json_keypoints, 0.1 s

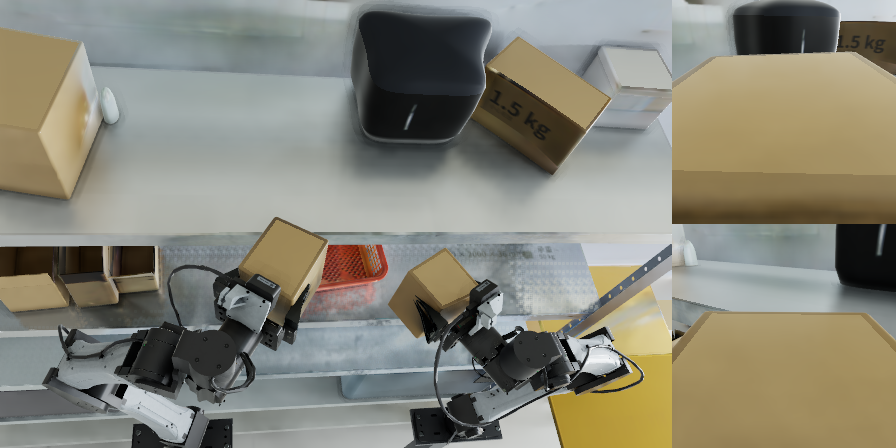R 126 -134 805, 85 53 -1, 53 -85 2, 79. L 113 139 880, 84 -54 0, -54 -84 3, 85. Camera -257 200 1647, 51 -17 -84, -9 -98 15
{"right": {"points": [24.1, -197.8, 807.0, 99.4, -92.1, 804.3, 152.1, -176.1, 806.1]}, "left": {"points": [11.7, 203.0, 880.2, 84.9, 94.4, 881.1, 141.2, 183.2, 878.4]}}

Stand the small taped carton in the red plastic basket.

{"right": {"points": [24.9, -191.0, 772.9, 110.9, -102.5, 769.7, 141.9, -151.6, 770.8]}, "left": {"points": [8.8, 191.4, 843.0, 93.8, 100.9, 841.0, 127.7, 155.4, 841.6]}}
